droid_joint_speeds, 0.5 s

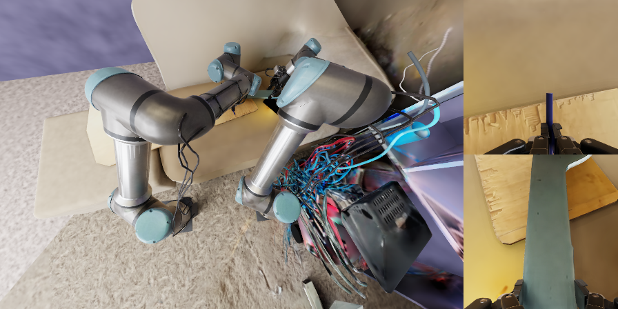R joints 61 -54 81 -106 -71 62, 679 -369 66, 1 37 -93, 100 -4 -1, 59. L joints 52 -48 71 -101 -102 -44, 587 -117 56, -29 -4 -96, -12 99 0, 7. Camera 76 -7 752, 29 -9 -95, -12 -99 6

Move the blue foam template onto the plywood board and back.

[-0.37, -0.02, 0.13, -0.30, 0.03, 0.56, 0.78, 0.07, -0.10, 0.28, -0.40, 0.22, 0.06, 1.00]
